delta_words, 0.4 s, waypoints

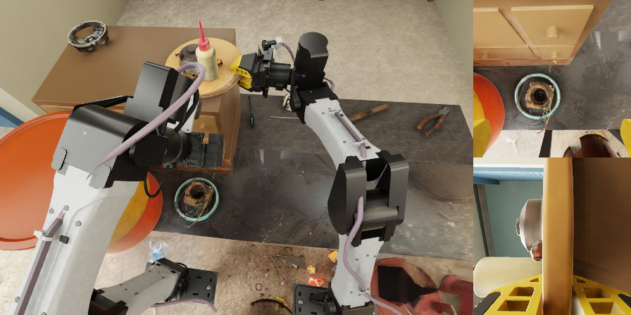R -29 407 445, -98 -1 22, 0 100 1, 13. L -123 412 233, 4 88 47, 99 2 -12, 94. Camera 795, -5 89 45, 100 6 0

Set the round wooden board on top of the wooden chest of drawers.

R left 2 down 8 away 2 tipleft 1 close 13 L right 0 tipaway 0
